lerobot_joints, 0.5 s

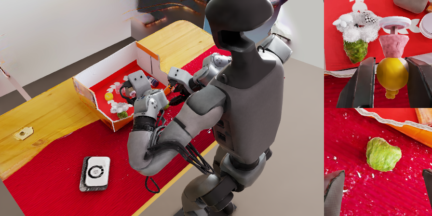R joints -46 -18 46 -28 97 54 -79, 218 32 66, 54 33 -77, 51 -86 -1, 56. L joints -12 71 1 -46 -109 45 56, 253 162 116, 70 -12 -70, -18 -98 -1, 21. Camera -285 519 860, 48 -41 -77, -66 -75 0
{"right_j1.pos": -45.6, "right_j2.pos": -18.5, "right_j3.pos": 46.1, "right_j4.pos": -27.7, "right_j5.pos": 96.9, "right_j6.pos": 54.2, "right_j7.pos": -79.4, "right_grip.pos": 69, "left_j1.pos": -12.4, "left_j2.pos": 70.7, "left_j3.pos": 1.0, "left_j4.pos": -46.0, "left_j5.pos": -108.7, "left_j6.pos": 45.2, "left_j7.pos": 55.7, "left_grip.pos": 26}

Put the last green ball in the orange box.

{"right_j1.pos": -46.4, "right_j2.pos": -8.7, "right_j3.pos": 50.2, "right_j4.pos": -6.2, "right_j5.pos": 82.7, "right_j6.pos": 45.3, "right_j7.pos": -71.9, "right_grip.pos": 69, "left_j1.pos": -49.7, "left_j2.pos": 55.0, "left_j3.pos": -28.9, "left_j4.pos": 0.1, "left_j5.pos": -71.5, "left_j6.pos": 53.9, "left_j7.pos": 14.2, "left_grip.pos": 0}
